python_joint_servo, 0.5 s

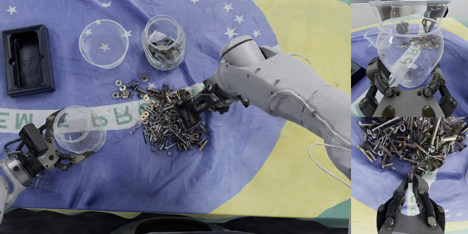R joints -1 -79 -41 -54 -53 -49 0, 441 -72 12, -13 24 -96, 87 50 1, 11. L joints 91 -56 -74 -67 91 -40 48, 358 236 61, 61 -78 -11, -79 -61 0, 109. Camera 216 6 1050, 18 0 -98, 2 -100 0
right.servo_j([-0.024, -1.382, -0.712, -0.950, -0.922, -0.853, 0.002])
right.gripper.move(0.011)
left.servo_j([1.592, -0.973, -1.299, -1.174, 1.596, -0.691, 0.833])
left.gripper.move(0.109)

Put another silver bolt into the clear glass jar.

right.servo_j([0.090, -1.338, -0.714, -1.084, -0.821, -0.878, 0.089])
right.gripper.move(0.000)
left.gripper.move(0.090)
